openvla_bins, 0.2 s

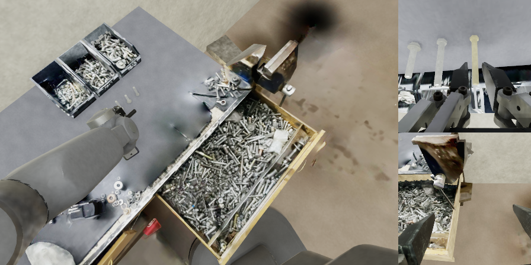R 565 -167 572, -70 -22 68, 53 -80 28, 88. L -306 -67 731, -40 -26 88, -80 56 -20, 18. Camera 713, 0 -33 -94

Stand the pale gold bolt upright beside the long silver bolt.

128 128 128 128 128 128 255 128 128 127 128 128 129 65
